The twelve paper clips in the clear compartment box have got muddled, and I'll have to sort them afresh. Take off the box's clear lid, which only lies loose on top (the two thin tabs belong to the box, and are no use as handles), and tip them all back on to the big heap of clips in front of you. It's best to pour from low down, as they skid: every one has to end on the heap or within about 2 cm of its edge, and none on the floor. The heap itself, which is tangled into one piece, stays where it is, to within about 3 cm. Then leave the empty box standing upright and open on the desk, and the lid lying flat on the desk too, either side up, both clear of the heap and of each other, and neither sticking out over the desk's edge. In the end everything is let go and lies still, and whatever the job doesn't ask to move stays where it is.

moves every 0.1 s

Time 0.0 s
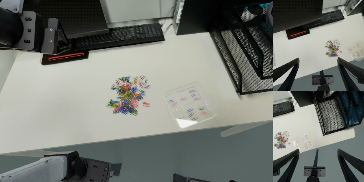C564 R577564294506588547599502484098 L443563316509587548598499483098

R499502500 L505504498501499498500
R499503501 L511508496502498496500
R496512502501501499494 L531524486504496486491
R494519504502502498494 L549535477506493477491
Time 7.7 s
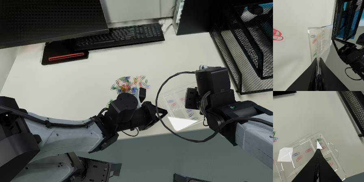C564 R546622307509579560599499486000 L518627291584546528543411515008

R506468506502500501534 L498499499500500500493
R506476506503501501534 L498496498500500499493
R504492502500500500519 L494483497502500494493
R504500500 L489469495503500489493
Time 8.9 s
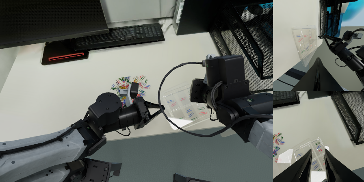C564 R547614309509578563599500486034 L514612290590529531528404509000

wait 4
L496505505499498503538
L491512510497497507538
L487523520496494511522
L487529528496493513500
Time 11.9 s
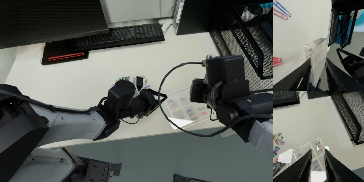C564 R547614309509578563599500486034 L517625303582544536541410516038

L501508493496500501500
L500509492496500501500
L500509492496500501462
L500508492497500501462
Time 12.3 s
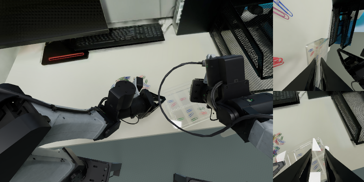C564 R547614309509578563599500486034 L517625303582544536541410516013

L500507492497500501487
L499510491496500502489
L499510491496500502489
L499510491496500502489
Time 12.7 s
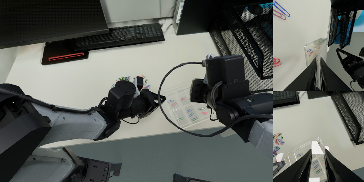C564 R547614309509578563599500486034 L517625303582543537540410516012

L498510491496500502490
L498510492496501502490
L496507492497501502490
L494504491498501501490
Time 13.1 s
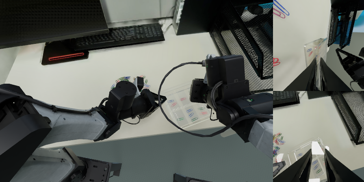C564 R547614309509578563599500486034 L517625302582543537540410516012

L489490490500501496490
L483477488502501492490
L481468488503501489490
L482461492505501486490
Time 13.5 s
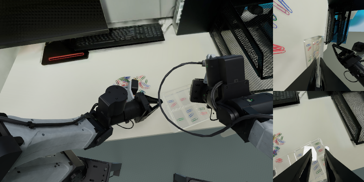C564 R547614309509578563599500486034 L513619298585538537534407515009

L487468497505500489491
L492478499503501492492
L496485501502501495493
L498486502503501495493
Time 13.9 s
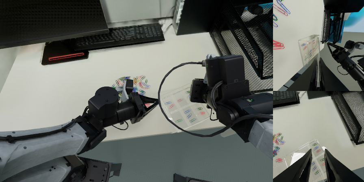C564 R547614309509578563599500486034 L510616297587533537530406515008

L498485503504500496493
L498486503504500496493
L499485504504500496493
L499486504504500496493
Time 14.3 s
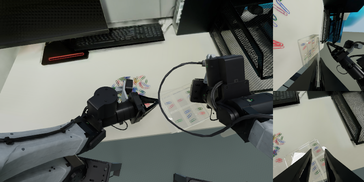C564 R547614309509578563599500486034 L510615297587532537529405515008

L499488503504500496493
L500492502503500498493
L500497501
L500499500
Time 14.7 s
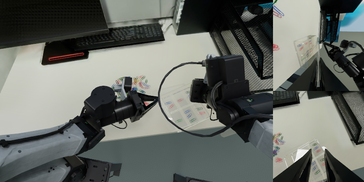C564 R547614309509578563599500486034 L510612297588529538526404512008

hold
hold
L495499502
L491497503500499502493
L474492506501496504493
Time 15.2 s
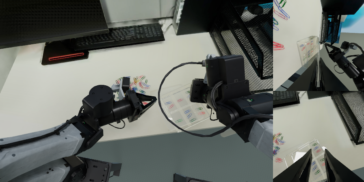C564 R547614309509578563599500486034 L507614298586533539528406516008

L461486508503494507493
L447479512505492507493
L442476514506492508493
L438475520507492507493
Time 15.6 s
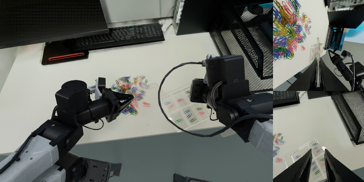C564 R547614309509578563599500486034 L485613301575545549534411529008

L435476523507492506493
L434482526508492504493
L436486529509494502493
L436493528510494499493
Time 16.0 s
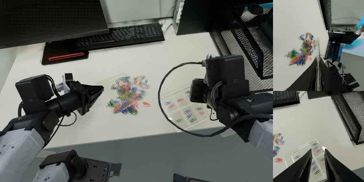C564 R547614309509578563599500486034 L459612310562548563530412537008

L435501526509494498493
L433503521511494497493
L430502520514493498493
L429505512516492498493
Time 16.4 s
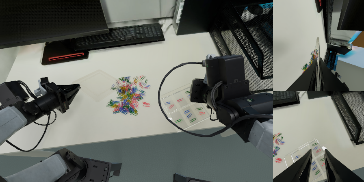C564 R547614309509578563599500486034 L434618316552542574518410539008

L429508506516491498493
L439511500515493499493
L449513498514494500493
L470515500512498501493
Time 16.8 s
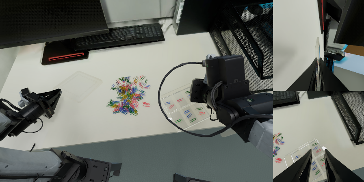C564 R547614309509578563599500486034 L413625315542533585510406532008

L486517502509501501493
L497511503506503501493
L499509502503502500493
L499507502
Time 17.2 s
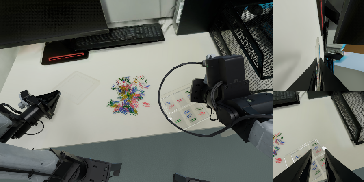C564 R547614309509578563599500486034 L411628316542528586511404526008

L500506501
L500506501
L500506501
L500506501
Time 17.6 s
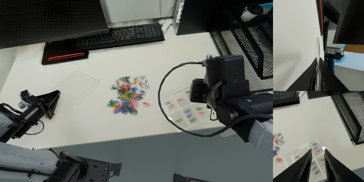C564 R547614309509578563599500486034 L411628316542527586511404525008

L500505501
R503500498499498500500 L500505500
R506501496498495500500 L499504501
R515501487498486501500 L499504501
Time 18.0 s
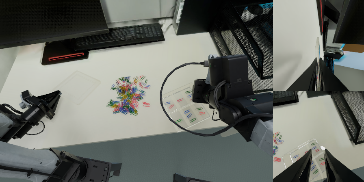C564 R550614309508578562599500488034 L412629316544526586510403524008

R521501479498477502500 L499503501
R519504470501469501500 L499503500
R510508468504463502500 L499503500
R499513472507463501500 L499502500
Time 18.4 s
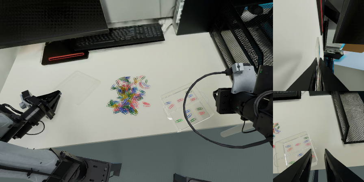C564 R561613302497578563600501503034 L412629316544526586510403524008

R492516479509466501500 L499502500
R486519488507474501500 L499502500
R485520494505482501500 L499502500
R487515496503488502500 L499502500
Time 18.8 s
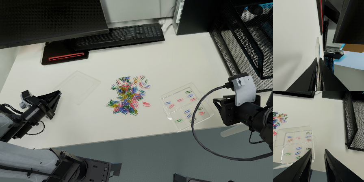C564 R561617298482572567596499527034 L412629316544526586510403524008

R490513495499493502500 L499502500
R493509496499496502500 L499502500
R494507496499497502500 L499502500
R494507496499498502500 L499502500
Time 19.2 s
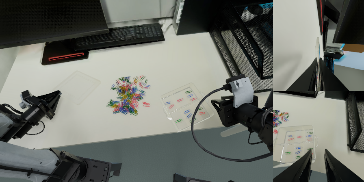C564 R560619297479572566595499531034 L412629316544526586510403524008

R494507496499498502500 L499502500
R496506497 L499502500
R497503498 L499502500
R498502499
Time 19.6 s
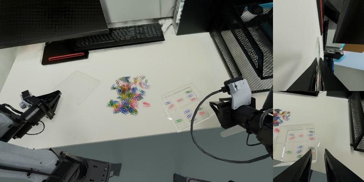C564 R559620297477572566595501532034 L412629316544526586510403524008

hold
hold
hold
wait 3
R496501499500497500500 L495496503499500504517
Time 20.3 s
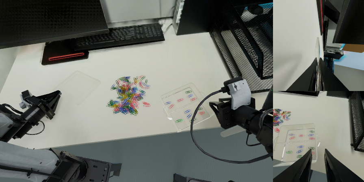C564 R559620297477572566595501532034 L411629316543528586511404526009

R493503498499494500500 L490491506500500507517
R493506498500494500500 L492492506496500510513
R494507499500495500500 L498487507496503510500
R495514501500497500500 L503486507496505510500
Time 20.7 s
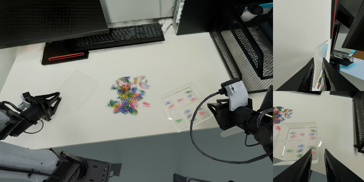C564 R558622296474572564593501536034 L408635315537545581515411542023

R496520502 L502485509497505511500
R496524501 L503485508501505508500
R496523500 L503485506504504505500
R497514500 L500484498506504502500
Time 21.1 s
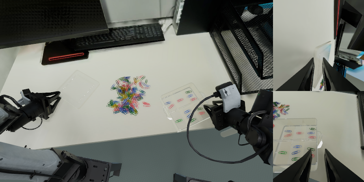C564 R557630297473572565593501538034 L408635316534555576523417550023

R497507499 L496484489507504501500
R499501499499500500495 L492485481508504502500
R499500500500500500495 L488485477510504503500
R499500500500500500492 L490482485511505505500
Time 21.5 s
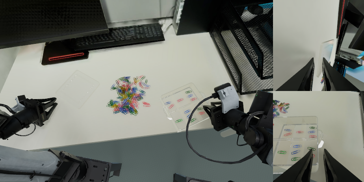C564 R557631297473572564592501538028 L405635308535558573522419554023

R499500500499501500495 L492479495513505506500
R500500500500501500492 L495468500513504505500
R500500500500501500494 L496456501513503503500
R501500500500501500490 L495450504515502504500
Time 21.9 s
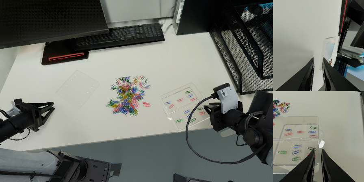C564 R556631297472572564592501538019 L404634303537561570523421557023

R501499501500501500493 L492448508517502506500
R501499501500501500485 L494458510517501504500
R502500500500501500488 L496467511516501503500
R501497500 L499471511516501501500
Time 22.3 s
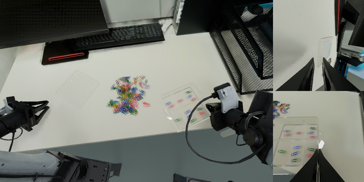C564 R556631297473572564593501538003 L403628303535562570527421555023

R501494499 L499471511516500501500
R501481500 L498471512516500501500
R502468502 L498471512515500500500
R503463507503500499498 L500473511515500499500
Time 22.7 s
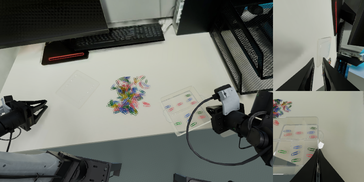C564 R555628294472575560593505537003 L402626303534561572530421553023

R504461514506500498498 L501478511513500498500
R504470514507500498498 L503483509511500497500
R503479511506499499498 L504487507509500497500
R502484509505499500498 L503490505507500497500
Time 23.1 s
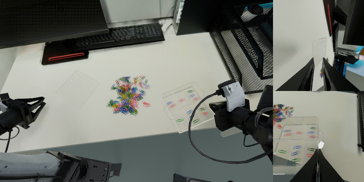C564 R556623295473574561593503537003 L402622305534555576529417547023

R501485509504499500498 L503493503504500498500
R501484509504499500498 L502497502
R501484509505499500498
R501487508504499500498
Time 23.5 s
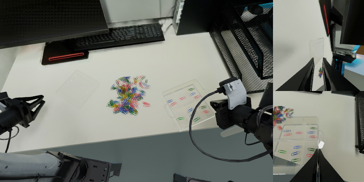C564 R556621296474573562593502537003 L402621305535552578528415544023

R499492504 L501502499
R498495503 L501502499
R498498501 L501502499
L501502499
